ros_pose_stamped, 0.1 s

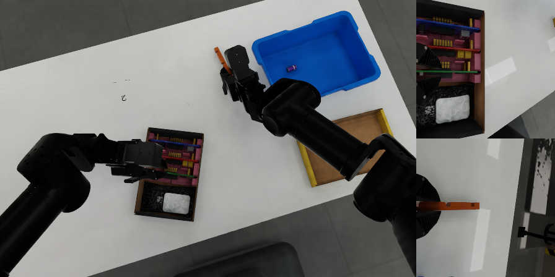R 622 -149 26, 70 7 -71, 15 -99 5, 12. L 383 113 97, -20 -46 -86, -91 41 0, 9. Camera 209 37 1024, 23 -7 -97, -29 -96 0
right_pose: {position: {x: 0.6215, y: -0.1491, z: 0.0256}, orientation: {x: -0.921, y: -0.079, z: -0.382, w: 0.005}}
right_gripper: {position: 0.0118}
left_pose: {position: {x: 0.3829, y: 0.1126, z: 0.0972}, orientation: {x: 0.522, y: -0.812, z: 0.143, w: 0.218}}
left_gripper: {position: 0.0089}

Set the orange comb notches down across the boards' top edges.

right_pose: {position: {x: 0.6070, y: -0.1358, z: 0.0836}, orientation: {x: -0.886, y: -0.178, z: -0.423, w: -0.062}}
right_gripper: {position: 0.0000}
left_pose: {position: {x: 0.3827, y: 0.1125, z: 0.0971}, orientation: {x: 0.523, y: -0.812, z: 0.142, w: 0.218}}
left_gripper: {position: 0.0078}
